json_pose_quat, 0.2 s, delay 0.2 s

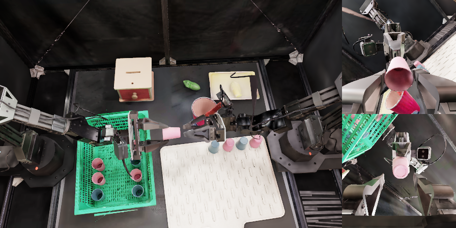R 6 -48 226, 1 100 -1, -70 1 72, 52. L -3 19 225, -2 -100 -1, -70 2 -71, 39. Camera -305 1 968, 45 0 -90, -5 -100 -2
{"right": {"position": [0.006, -0.048, 0.226], "rotation": [0.268, -0.265, 0.658, 0.652], "gripper": 0.052}, "left": {"position": [-0.003, 0.019, 0.225], "rotation": [0.272, 0.264, -0.659, 0.650], "gripper": 0.039}}

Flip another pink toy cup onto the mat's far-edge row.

{"right": {"position": [0.003, -0.048, 0.224], "rotation": [0.266, -0.269, 0.656, 0.653], "gripper": 0.053}, "left": {"position": [0.003, 0.020, 0.226], "rotation": [0.270, 0.267, -0.655, 0.653], "gripper": 0.028}}
